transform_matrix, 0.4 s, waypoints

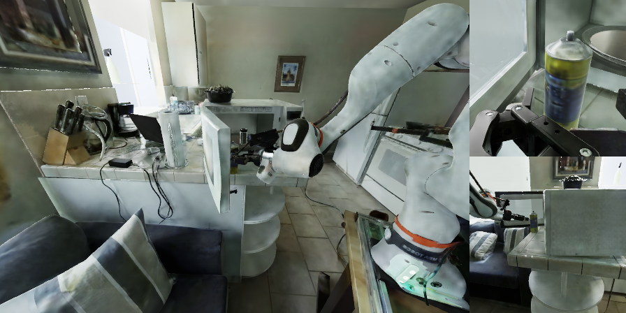R 623 1 437, 89 -37 -25, -38 -92 1, 85. Camera 323 584 727, 45 -79 -42, -87 -50 1
matrix: 0.234 -0.383 0.894 0.623 -0.086 -0.924 -0.373 0.001 0.969 0.010 -0.249 0.437; gripper: 0.085

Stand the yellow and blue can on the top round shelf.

matrix: 0.235 -0.369 0.899 0.684 -0.091 -0.930 -0.357 -0.020 0.968 0.003 -0.252 0.419
